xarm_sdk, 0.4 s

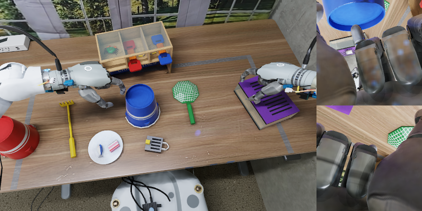R 499 -381 142, 2 21 -98, -100 -3 -3, 66, tips -64 -125 235, -63 -205 236, -23 -143 136, -2 -144 133, 17 -150 125. L 516 99 179, -6 -27 -96, 67 -73 17, 41, tips -80 139 220, -82 190 222, -45 148 126, -24 151 123, -4 157 116. Camera 158 3 772, 46 -6 -89, -15 -99 -1
right.set_servo_cartesian([499.0, -381.4, 141.8, -178.3, 12.0, -87.9])
right.set_gripper_position(601)
right.move_thumb(-64.4, -124.9, 235.0)
right.move_index(-62.7, -204.8, 236.0)
right.move_middle(-23.2, -142.5, 136.3)
right.move_ring(-2.2, -144.2, 133.0)
right.move_little(17.5, -150.2, 125.2)
left.set_servo_cartesian([516.5, 98.7, 178.8, 170.2, 12.9, 40.2])
left.set_gripper_position(365)
left.move_thumb(-79.7, 138.9, 220.1)
left.move_index(-81.6, 190.5, 221.7)
left.move_middle(-44.9, 148.0, 125.7)
left.move_ring(-24.1, 150.6, 123.1)
left.move_little(-4.4, 156.8, 115.8)

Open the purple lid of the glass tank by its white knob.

right.set_servo_cartesian([485.4, -399.1, 138.7, -178.2, 3.8, -84.1])
right.set_gripper_position(592)
left.set_servo_cartesian([510.4, 82.3, 171.9, 175.1, -1.3, 29.1])
left.set_gripper_position(337)
left.move_thumb(-79.2, 140.0, 219.8)
left.move_index(-81.0, 189.0, 221.5)
